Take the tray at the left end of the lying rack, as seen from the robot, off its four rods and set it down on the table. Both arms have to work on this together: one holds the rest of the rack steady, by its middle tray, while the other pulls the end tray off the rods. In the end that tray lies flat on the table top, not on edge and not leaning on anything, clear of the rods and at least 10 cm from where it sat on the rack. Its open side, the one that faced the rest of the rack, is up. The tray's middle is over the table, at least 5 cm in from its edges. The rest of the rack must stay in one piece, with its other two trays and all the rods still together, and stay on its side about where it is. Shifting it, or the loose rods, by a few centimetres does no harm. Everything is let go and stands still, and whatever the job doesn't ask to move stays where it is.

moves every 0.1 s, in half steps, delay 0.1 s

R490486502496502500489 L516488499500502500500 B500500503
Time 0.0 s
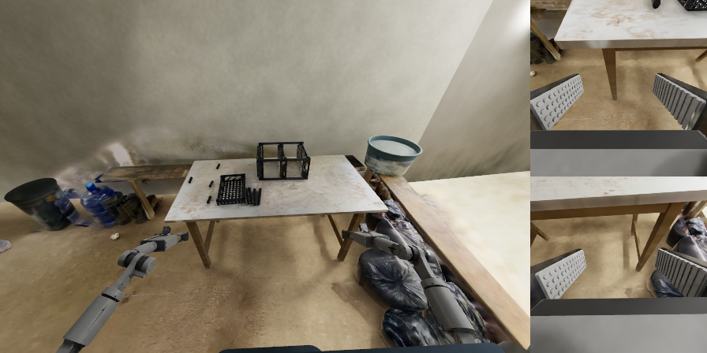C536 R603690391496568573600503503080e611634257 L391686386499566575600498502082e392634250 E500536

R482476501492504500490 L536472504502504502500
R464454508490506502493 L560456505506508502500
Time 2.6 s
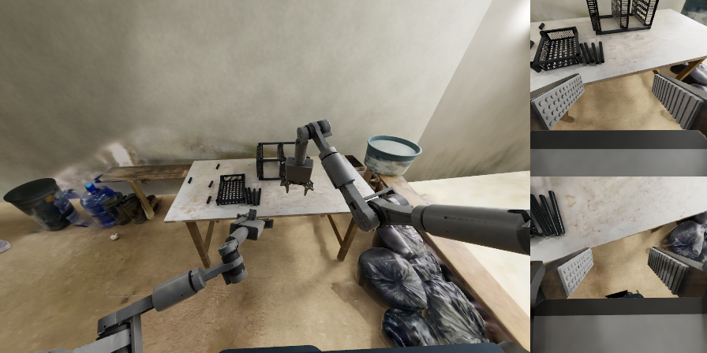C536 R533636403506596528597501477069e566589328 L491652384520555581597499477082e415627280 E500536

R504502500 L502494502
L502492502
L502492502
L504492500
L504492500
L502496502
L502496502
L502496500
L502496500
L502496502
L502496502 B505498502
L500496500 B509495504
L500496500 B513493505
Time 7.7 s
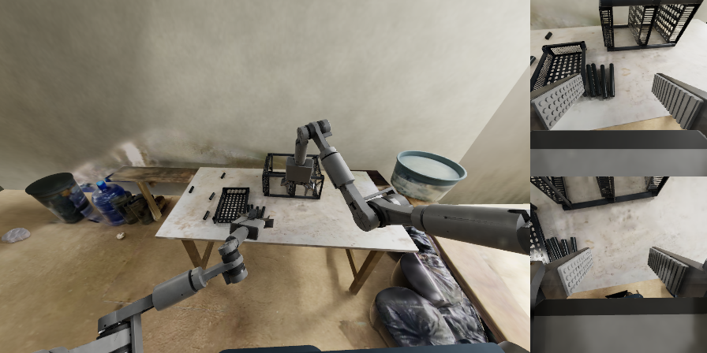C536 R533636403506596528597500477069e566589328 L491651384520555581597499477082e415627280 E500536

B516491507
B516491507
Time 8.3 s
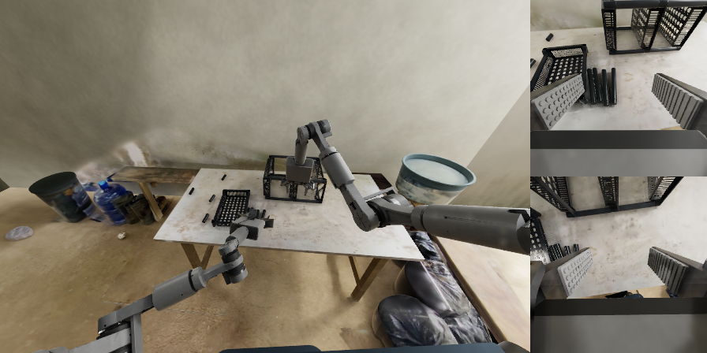C536 R533636403506596528597500477069e566589328 L491651384520555581597499477082e415627280 E500536

B515491507
B516491507
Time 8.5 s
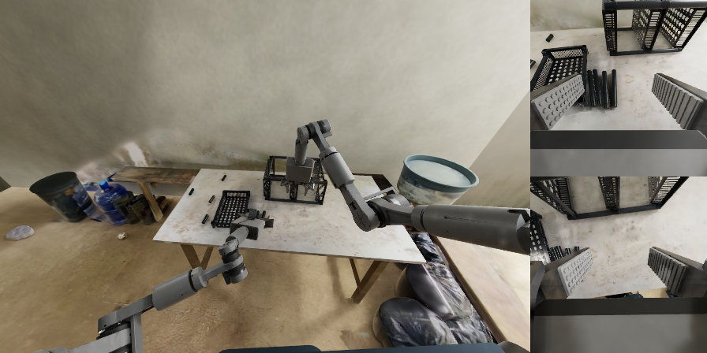C536 R533636403506596528597500477069e566589328 L491651384520555581597499477082e415627280 E500536

B516491507
B516491506
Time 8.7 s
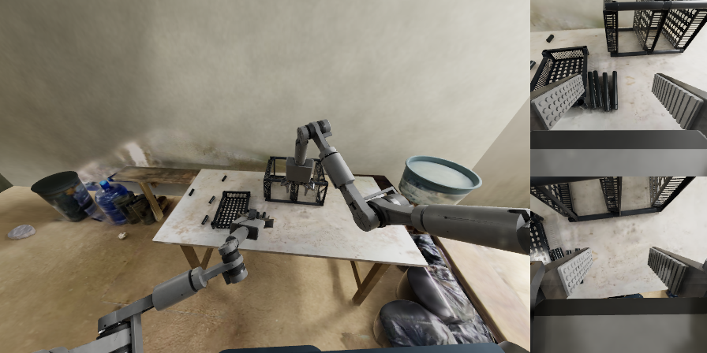C536 R533636403506596528597500477069e566589328 L491651384520555581597499477082e415627280 E500536

B516491506
B516491506
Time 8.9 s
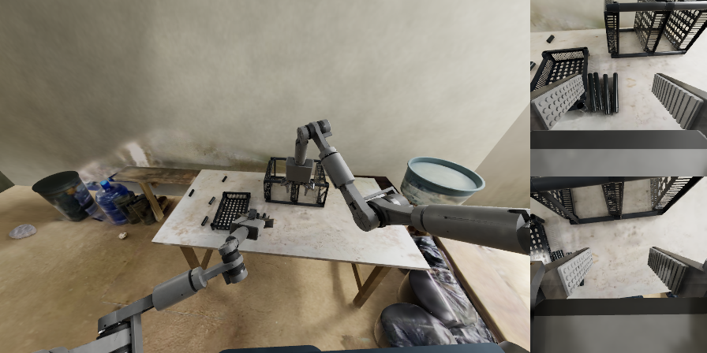C536 R533636403506596528597500477069e566589328 L491651384520555581597499477082e415627280 E500536

B516491507
B516491507
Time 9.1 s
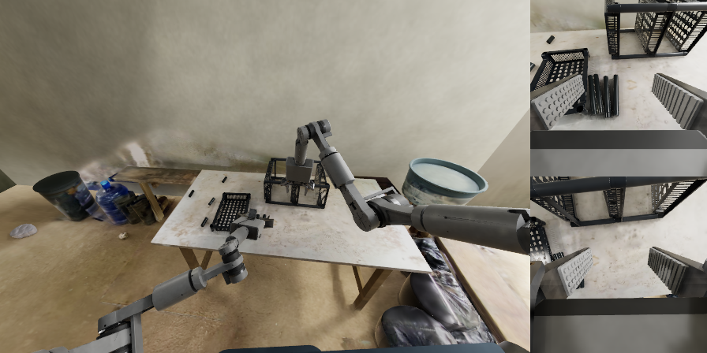C536 R533636403506596528597500477069e566589328 L491651384520555581597499477082e415627280 E500536

B516491507
B516491507
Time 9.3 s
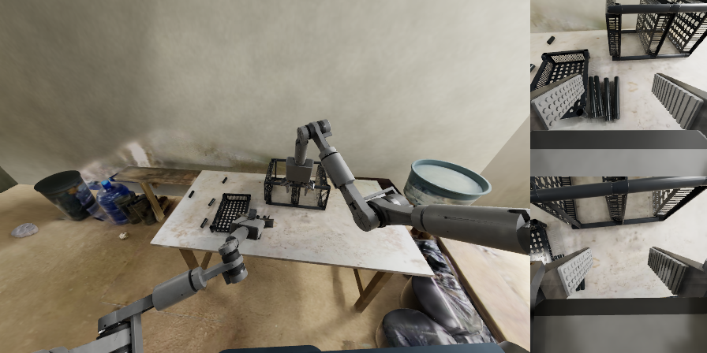C536 R533636403506596528597500477069e566589328 L491651384520555581597499477082e415627280 E500536

B516491506
B516491506
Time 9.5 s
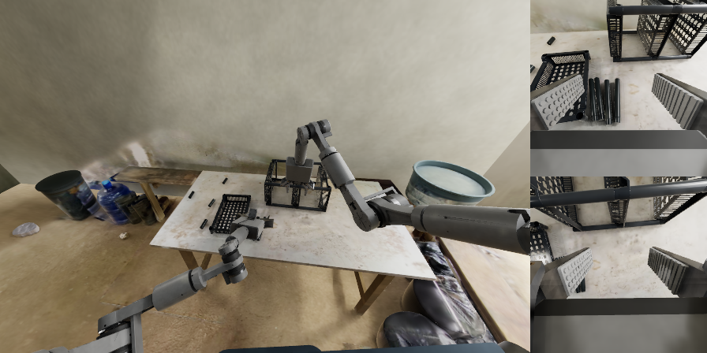C536 R533636403506596528597500477069e566589328 L491651384520555581597499477082e415627280 E500536

B516491507
B516491507
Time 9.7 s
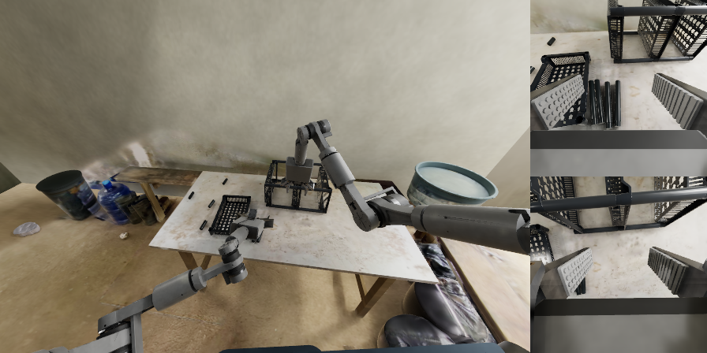C536 R533636403506596528597500477069e566589328 L491651384520555581597499477082e415627280 E500536

B516491507
B516491507
